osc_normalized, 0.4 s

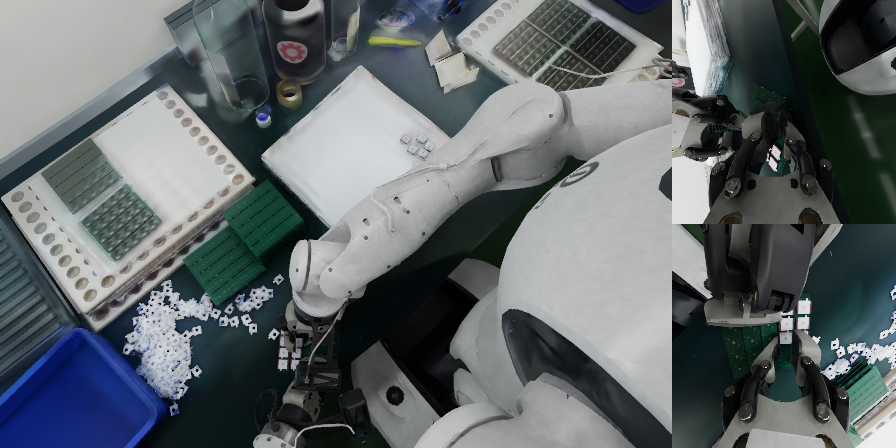R 223 295 17, -13 43 -89, 67 70 24, 15. L 163 285 13, 30 -76 -57, -65 28 -71, 0. Camera 158 261 819, 23 -20 -95, -66 -75 0

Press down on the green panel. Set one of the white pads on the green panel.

[-0.001, -0.001, 0.005, 0.000, 0.000, 0.000, 0.83, 0.000, 0.000, 0.000, 0.000, 0.000, 0.000, 1.00]
